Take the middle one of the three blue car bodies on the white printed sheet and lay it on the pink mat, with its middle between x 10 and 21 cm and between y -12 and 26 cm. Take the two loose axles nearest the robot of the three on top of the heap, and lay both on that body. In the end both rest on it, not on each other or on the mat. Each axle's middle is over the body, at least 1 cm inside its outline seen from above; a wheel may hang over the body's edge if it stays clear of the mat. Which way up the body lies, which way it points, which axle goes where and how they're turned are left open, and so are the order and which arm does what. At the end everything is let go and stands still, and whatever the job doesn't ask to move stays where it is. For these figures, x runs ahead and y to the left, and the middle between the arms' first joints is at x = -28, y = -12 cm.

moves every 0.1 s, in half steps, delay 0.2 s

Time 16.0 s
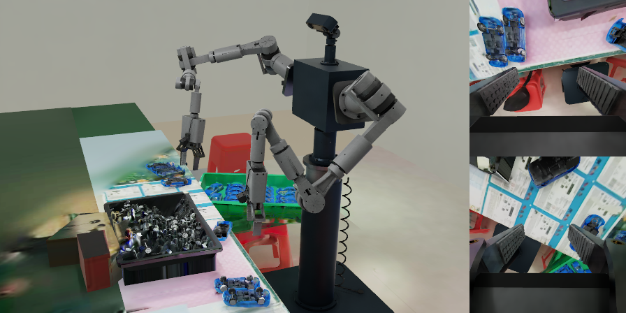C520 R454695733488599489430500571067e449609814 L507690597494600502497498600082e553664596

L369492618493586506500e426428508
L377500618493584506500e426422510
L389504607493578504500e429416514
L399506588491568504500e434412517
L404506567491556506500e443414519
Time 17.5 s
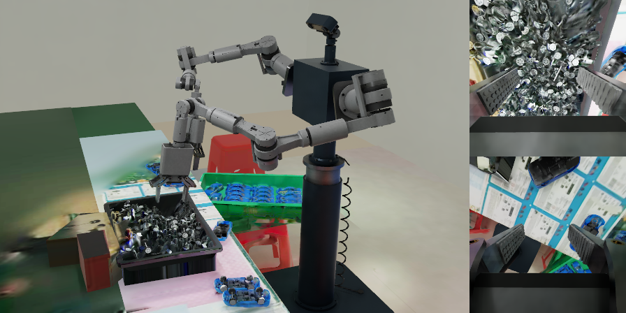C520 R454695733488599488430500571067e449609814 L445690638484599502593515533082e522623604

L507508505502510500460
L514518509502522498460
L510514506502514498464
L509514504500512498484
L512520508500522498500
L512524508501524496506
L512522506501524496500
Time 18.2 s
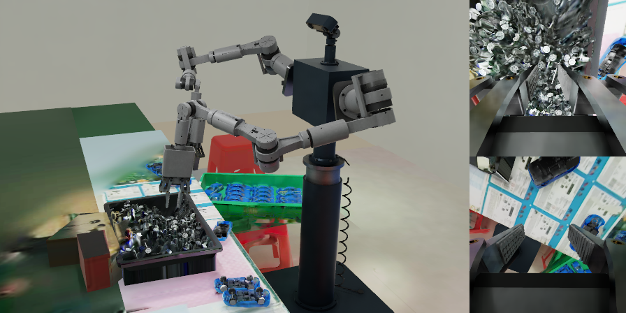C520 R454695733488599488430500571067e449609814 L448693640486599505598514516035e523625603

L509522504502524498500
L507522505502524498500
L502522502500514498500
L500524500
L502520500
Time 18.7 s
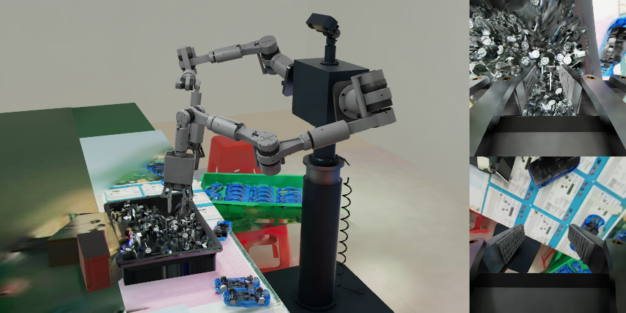C520 R454695733488599488430500571067e449609814 L450699641489599508599511496035e523627603

L502514500
L500508500
L500506500
L500504500500500500465
L500502500500500500465
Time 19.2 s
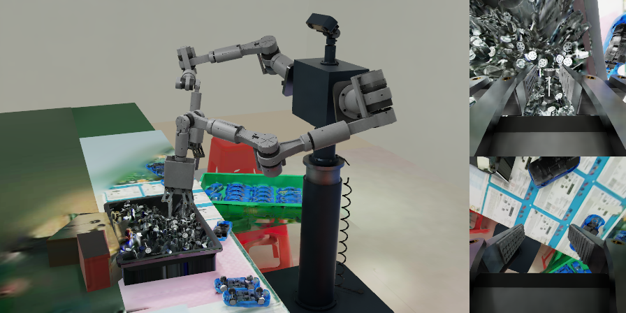C520 R454695733488599488430500571067e449609814 L450702642490599508599511496030e524628604

L500500500500500500476
L502500500500500500483
L500500500500500500483
L500500500500500500483
L500488500
L500476500
L500478500
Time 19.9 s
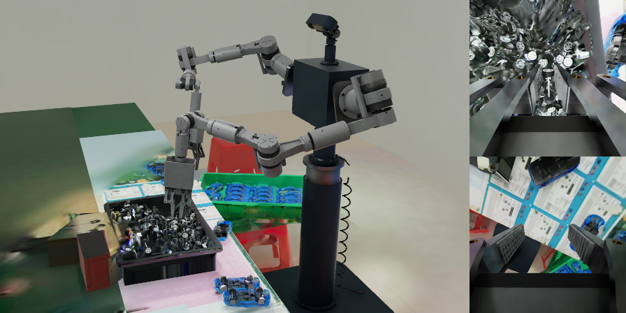C520 R454695733488599488430500571067e449609814 L450702642490599508599510496018e524628604

L498476500500492500490
L500472500500484500490
L498470500500482500490
L498472500500482500490
L498480500500488500490
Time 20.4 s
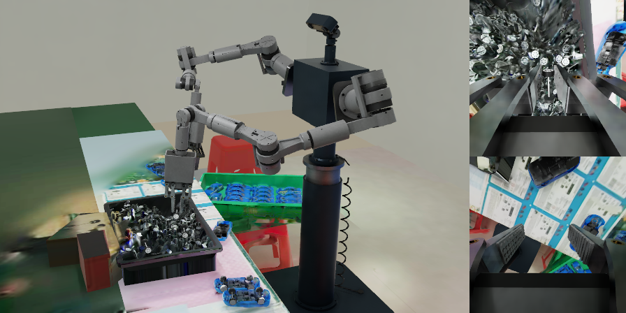C520 R454695733488599488430500571067e449609814 L450696641490599507599510505018e523625603

L500480500500490500490
L500474500500484500490
L498470502500482502490
L498470502500484502490
L500480500500490500490
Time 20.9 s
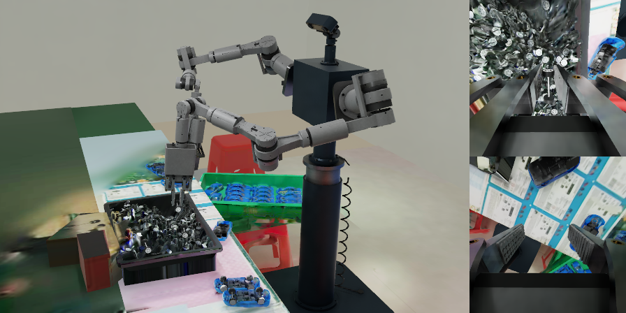C520 R454695733488599488430500571067e449609814 L451689642489599506597510521018e522623604

L500492500
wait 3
L500498500e500500498
L499498504500496502490e501498496
L496496511501490504490e501494494
L497494515501488506490e500492492
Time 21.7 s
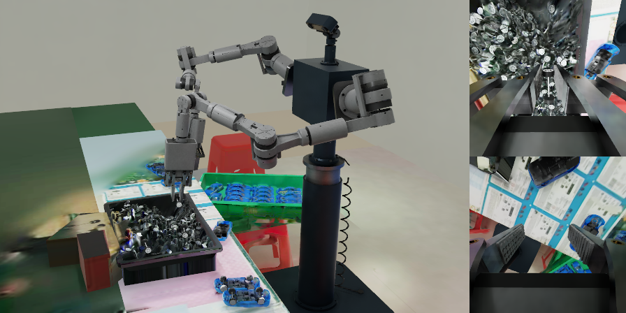C520 R454695733488599488430500571067e449609814 L450686642487599505596511527018e521621603

L500494518501486506490e501490487
L505496521501482506490e501486485
L510500526501480506490e501486485
L516506527503478505490e502484483
L523510528505476505490e504484481
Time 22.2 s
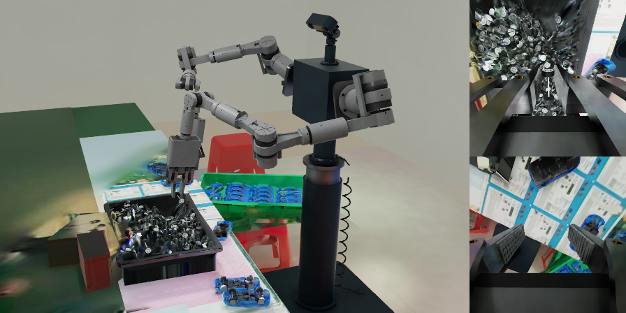C520 R454695733488599488430500571067e449609814 L452686649481598504589515543018e522618600

L532518525504476501490e504484481
L543526525504476499490e502482483
L550530522505474497490e504482481
L559536515505474495490e504482481
L564540510505474493490e504482483
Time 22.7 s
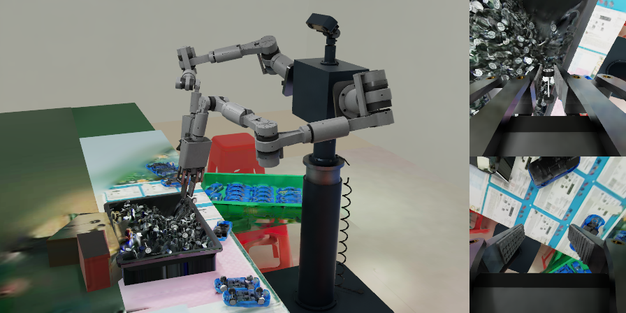C520 R454695733488599488430500571067e449609814 L462692656480598505575512565018e522614595

L569540507504474491490e503484485
L570540503502474489490e503486487
L569540497501476487490e504486489
L566536493502478489490e503488487
L559530491500482490490e503490487
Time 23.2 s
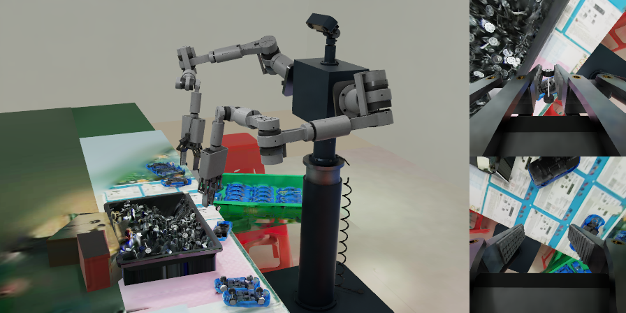C520 R454695733488599488430500571067e449609814 L481702658489599505558503582018e523610591

L550524493500486492490e503492493
L536518494501488494490e503494493
L521510493499492496490e502496498
L508504498e500498500
hold
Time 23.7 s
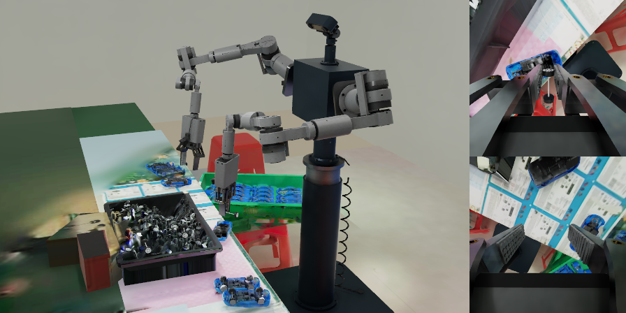C520 R454695733488599488430500571067e449609814 L491707656494600504548500588018e524608589

hold
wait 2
L491504504500494500490
L479510507500486500490
L483508506500488500490
L485510507500488500490
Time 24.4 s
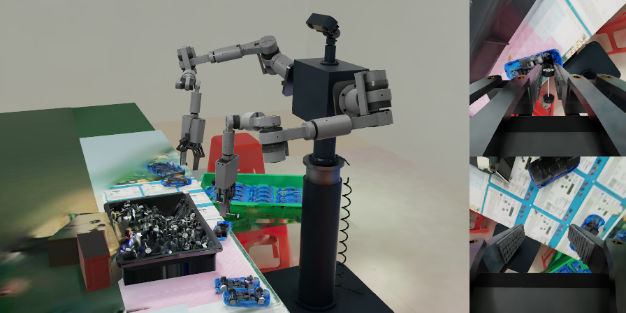C520 R454695733488599488430500571067e449609814 L489708657494600503543499590018e524609590

L481514508500482500490
L483514508500480500490
L485514507500482500490
L489514505500482498490
L491514504500480498490
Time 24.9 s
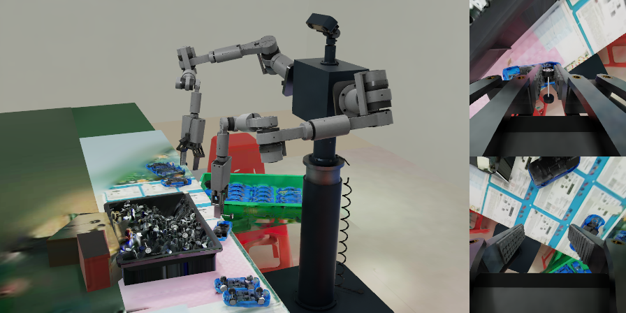C520 R454695733488599488430500571067e449609814 L485711659493600502528500596018e522610595

L497518503500488500490
L500522502
L502520500
L500514500
L500508500
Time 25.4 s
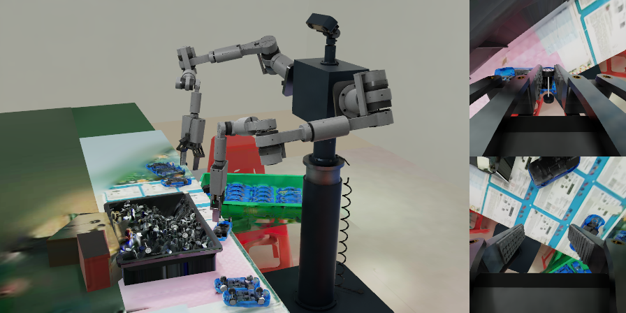C520 R454695733488599488430500571067e449609814 L483716660493600502520500598018e522613597

L502506500
L500504500500500500514
L500502500500500500514
L500500500500502500513
L500500498500502500506
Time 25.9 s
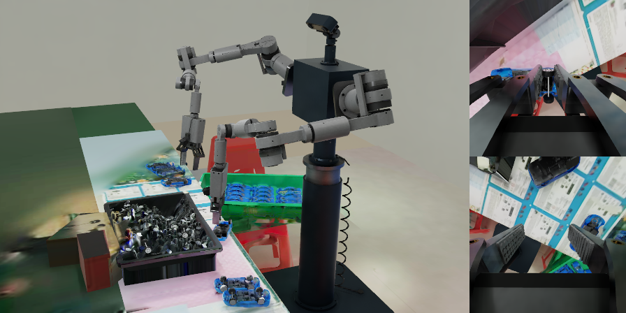C520 R454695733488599488430500571067e449609814 L483717660493600502520500598025e522614597

hold
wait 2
L500488500
L500476500
L500478500
L498476500500506500500
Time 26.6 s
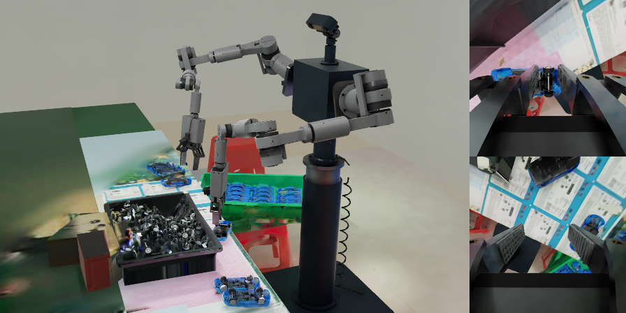C520 R454695733488599488430500571067e449609814 L484715660493600502521500598030e522613597

L500472500498514500500
L498470500498516502500
L498470500500516502500
L498476500500514500500
L498476500498514500540
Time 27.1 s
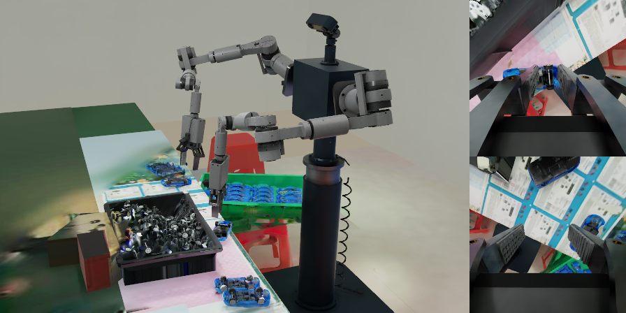C520 R454695733488599488430500571067e449609814 L484708660493600502532500595030e521609596

L500472500498514502540
L498470500500516502540
L498470500500516500522
L498476500500512500510
L498488500500506500500
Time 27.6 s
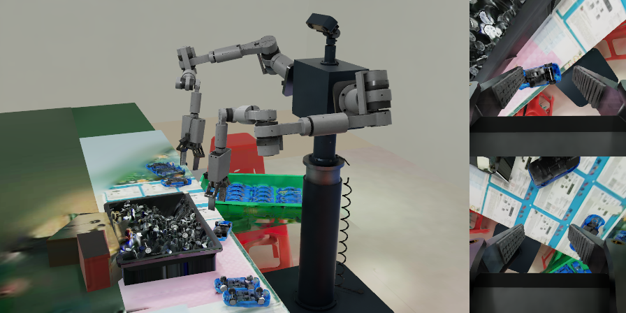C520 R454695733488599488430500571067e449609814 L484701660493600502545501590078e521605595

hold
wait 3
L500500498e502500498
L494498491500504500500e503500493
L490496484500508500500e504498489
L484494475498512502500e505498487
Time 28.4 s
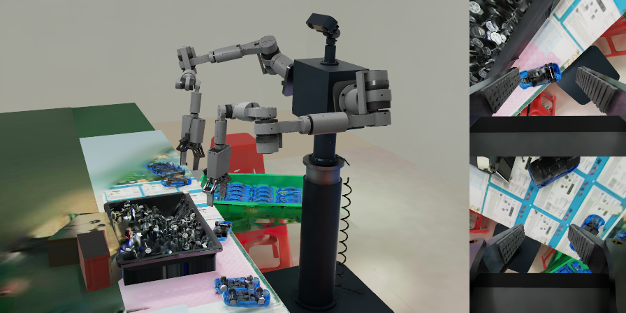C520 R454695733488599488430500571067e449609814 L483700659493600502548501588080e521603594

L478494468498516502500e508498482
L475492463500518500500e510498479
L473492455500518500500e511498477
L472490449498520502500e512496473
L471490445498524502500e512496473
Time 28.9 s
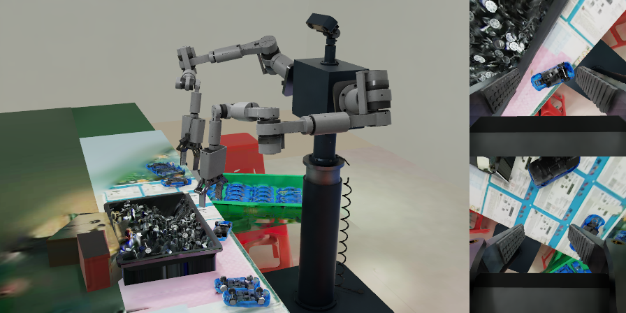C520 R454695733488599488430500571067e449609814 L476697649492600503564503577080e524602589

L470488441498526500500e514496472
L471488435498526500500e516496470
L473488434498526502500e517496467
L474486432498526502500e519496467
L476486432498526502500e520496469
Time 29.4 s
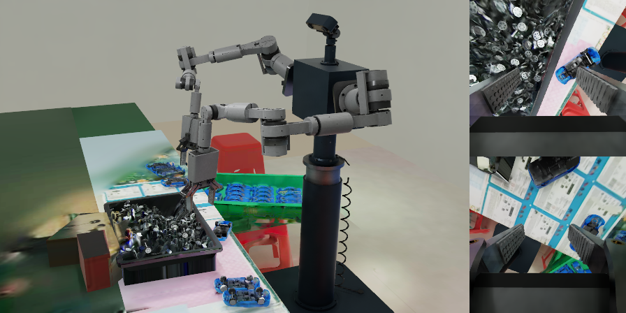C520 R454695733488599488430500571067e449609814 L469694634491600503580505560080e527601582

L478486431498526502500e520496469
L480486431498524502500e520496471
L483486434500522502500e520496471
L488488437500522502500e519496473
L489490443498520502500e517496478
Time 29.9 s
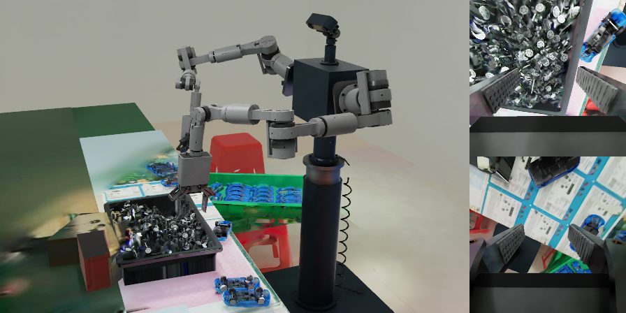C520 R454695733488599488430500571067e449609814 L463690617490599504592508538080e532600575

L491490449498518502500e514496480
L494490456498516502500e513496483
L496492464498512502500e511498485
L496496474500508502500e508500490
L499498486e505500495
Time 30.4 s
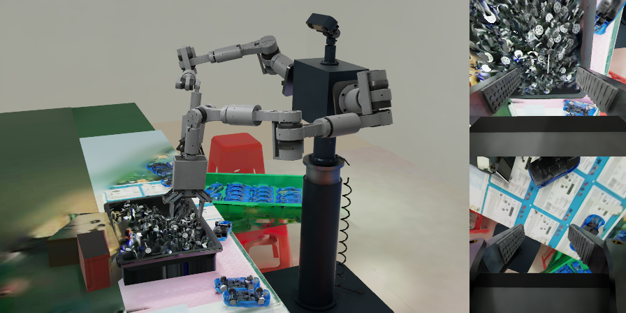C520 R454695733488599488430500571067e449609814 L461688604489599505597510521080e535599570

L501500494e502500500
hold
hold
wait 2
L500510500498502500460
L500522500498502500460
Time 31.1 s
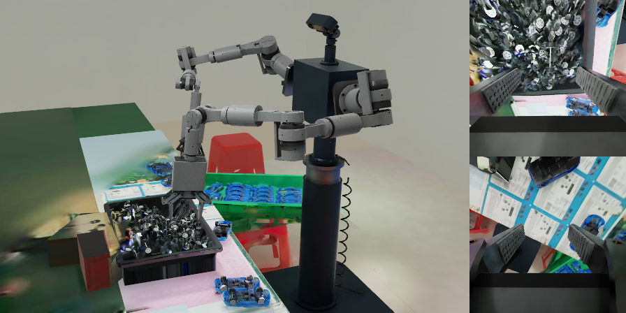C520 R454695733488599488430500571067e449609814 L461688602488599505597510520080e536600569

L500526500500502498467
L500526498500502498487
L500526500500500500505
L502528500500500500505
L502526500
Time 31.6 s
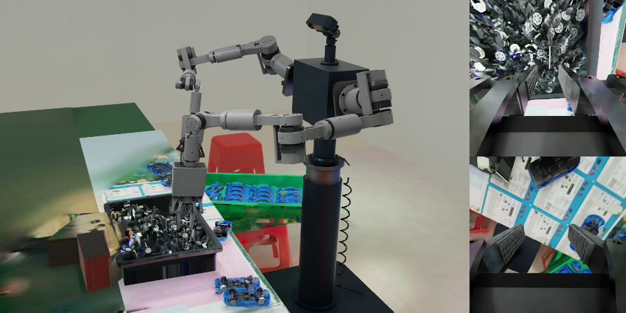C520 R454695733488599488430500571067e449609814 L460693602489599505598510519036e536602569

L502524500
L502518500
L500514500
L500510500
L500506500
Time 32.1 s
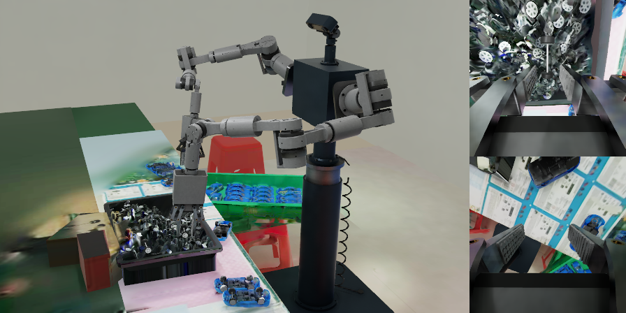C520 R454695733488599488430500571067e449609814 L461699603489599505598510519036e536605570

L500502500500500500465
L500500500500500500465
L497498497498500502475
L492498494497500503483
L500498498500500500483
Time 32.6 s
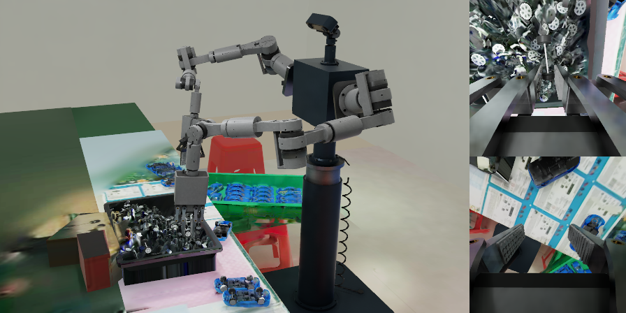C520 R454695733488599488430500571067e449609814 L462699603489599505598510518019e536605570

L500498500500500500483
L500488500
L500476500
L500476498
L500476500500496500490
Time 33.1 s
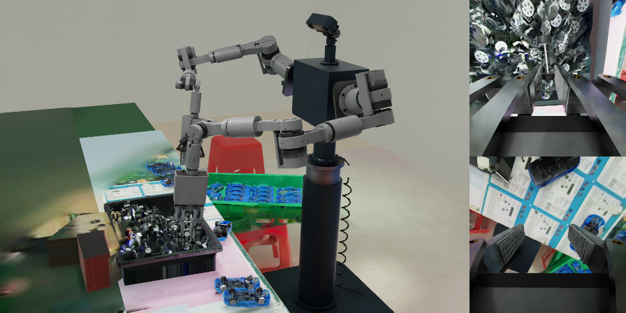C520 R454695733488599488430500571067e449609814 L461697602489599504598510518019e536604569

L500474500500490500490
L498470500500488500490
L498470500500488500490
L498470500500488502490
L498472500500488502490
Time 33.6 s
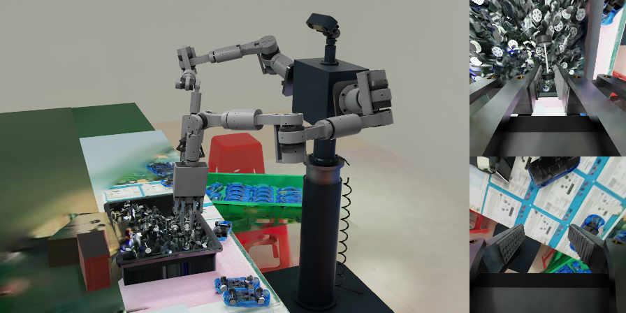C520 R454695733488599488430500571067e449609814 L462690602489599503596510527019e536600569

L498476500500492500490
L498488500
hold
hold
hold
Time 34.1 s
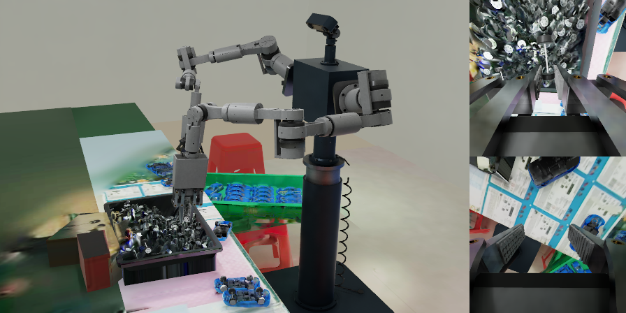C520 R454695733488599488430500571067e449609814 L461686602488599503594510532019e536598569

L506502507e498504502
L516512525499498496490e494520508
L529524547498496492490e487540517
L540534569498494490490e483560526
L547534582498492492490e485578534
L551532589499488494490e490592539
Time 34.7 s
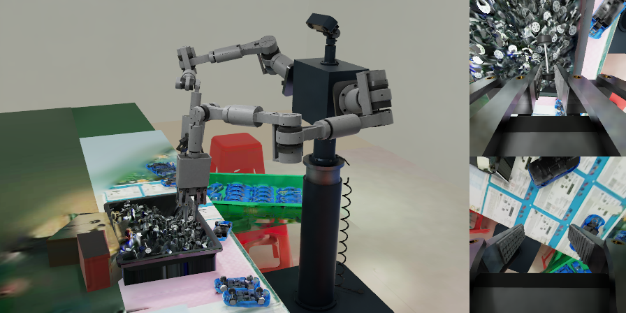C520 R454695733488599488430500571067e449609814 L468690613493600500593506536019e534609573

L553530591501482496490e496600544
L552524585504474499490e503606549
L550518575506468501490e512610553
L547514563508464500490e521606555
L544512548508460500490e526598553
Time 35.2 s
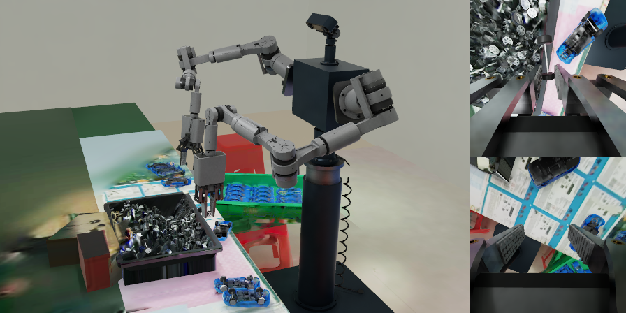C520 R454695733488599488430500571067e449609814 L480695631495600499584505555019e534630583

L538510532510458500490e529584547
L534508525510462500490e530570540
L528508514508470498490e524552532
L518506508504484499490e515530519
L507502503502494500490e506512507
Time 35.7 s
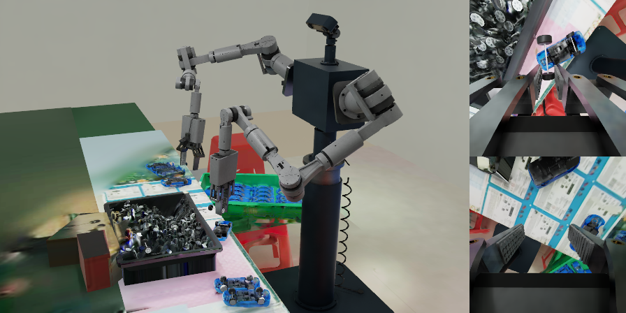C520 R454695733488599488430500571067e449609814 L490698639494600504559500581019e540650594

hold
hold
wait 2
L500512500500490500490
L500524500500482500490
L502518500500488500490
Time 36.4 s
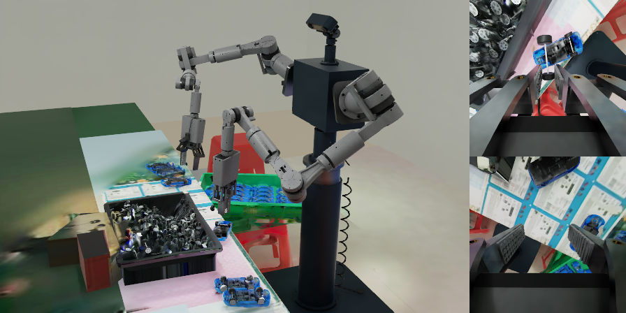C520 R454695733488599488430500571067e449609814 L490698639494600504555500584019e542653596

L502518500500488500490
L502524500500482500490
L502518500500488498490
L502518500500488500490
L500524500500482500490
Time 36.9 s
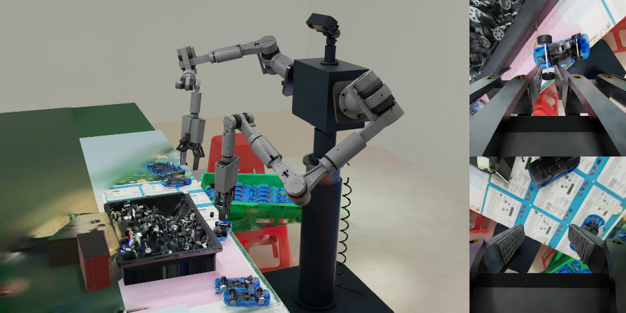C520 R454695733488599488430500571067e449609814 L490704639494600503542500591019e545657598

L502520502500488498490
L502518502500488500490
L500524500500482500490
L502518500502488500490
L502518500502488500490
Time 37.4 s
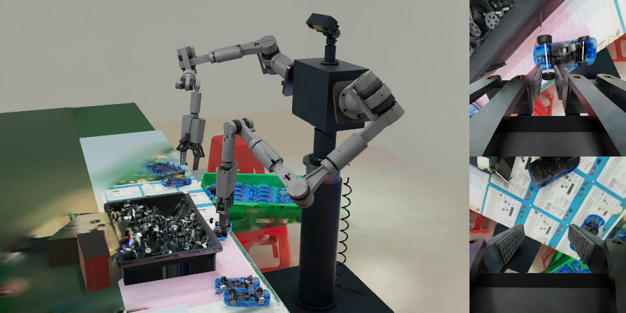C520 R454695733488599488430500571067e449609814 L491709639493600502529500596019e547659599

L500524500500482500490
L502518500500488500490
L502516502
L500520500
L502518500
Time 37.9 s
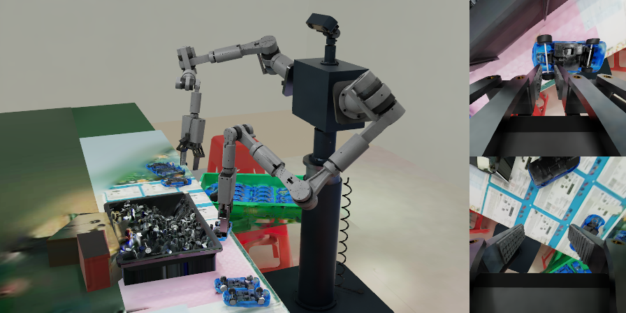C520 R454695733488599488430500571067e449609814 L491714639493600502520499598019e549662600

L502514500
L500508500
L500506500
L500502500500500500514
L500500500500500500514e497494495
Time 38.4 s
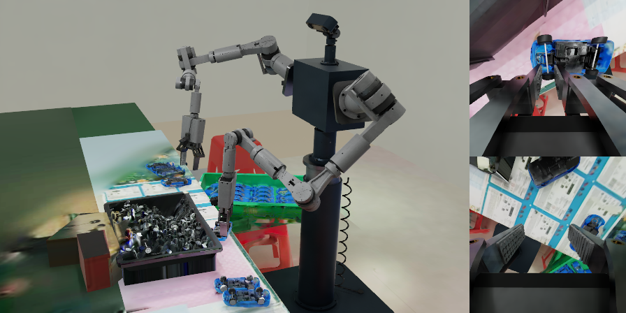C520 R454695733488599488430500571067e449609814 L491717639493600502520499598019e550663600

L500500500500500500513
L500500498498500500505
hold
hold
hold
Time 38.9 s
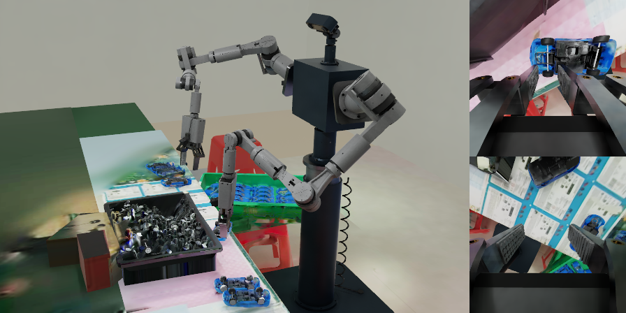C520 R454695733488599488430500571067e449609814 L491717639493600502520500598030e550663599

L500488500
L500476500
L498478502
L498478500
L500472500
L498470500
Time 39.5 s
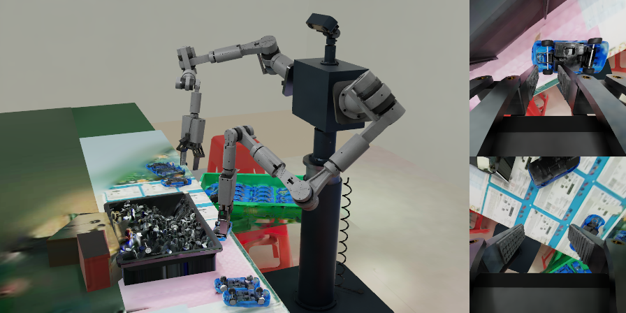C520 R454695733488599488430500571067e449609814 L491713639493600502520500598030e549661600

L498472500
L498472500
L498472500
L498472500500500500540
L498472500500500500540
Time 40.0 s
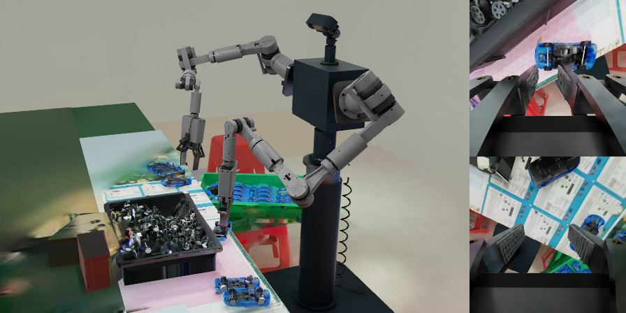C520 R454695733488599488430500571067e449609814 L491706639493600502520500598030e545659600

L498470502500500500540
L498472502500500500521
L498472500500500500509
L500472500
L498484500
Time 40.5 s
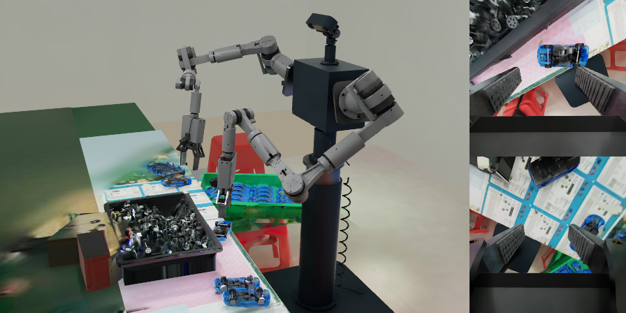C520 R454695733488599488430500571067e449609814 L491698639494600501520500598080e542656600

L498496500
hold
hold
hold
hold
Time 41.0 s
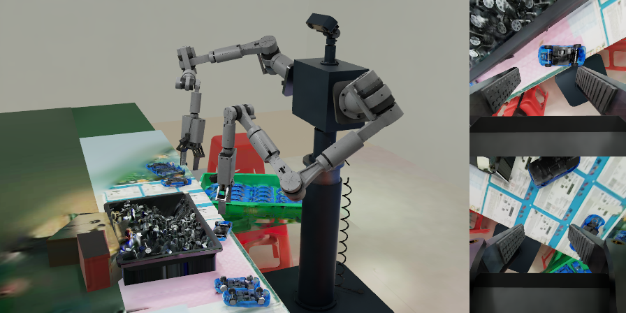C520 R454695733488599488430500571067e449609814 L491696638493600501520500598080e541655601

hold
hold
hold
hold
hold
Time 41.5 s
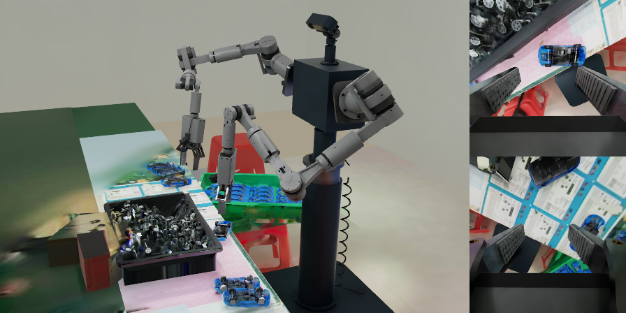C520 R454695733488599488430500571067e449609814 L491696638493600501520500598080e541655601

hold
hold
hold
